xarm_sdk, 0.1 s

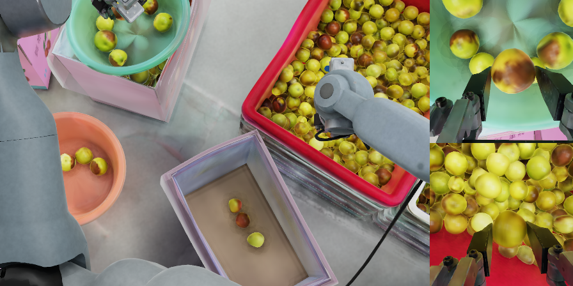R 497 -81 241, 11 -12 -99, 33 -93 15, 35. L 544 456 278, 11 4 -99, -93 34 -9, 43. Camera 105 27 1444, 21 10 -97, 42 -91 0
right.set_servo_cartesian([496.7, -80.5, 241.3, 171.1, -3.8, 19.9])
right.set_gripper_position(297)
left.set_servo_cartesian([544.4, 456.5, 278.3, -174.8, 4.6, -109.8])
left.set_gripper_position(359)

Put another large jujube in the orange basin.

right.set_servo_cartesian([495.8, -79.0, 241.3, 171.3, -3.8, 19.9])
right.set_gripper_position(246)
left.set_servo_cartesian([543.2, 458.9, 278.5, -175.0, 4.8, -109.7])
left.set_gripper_position(302)
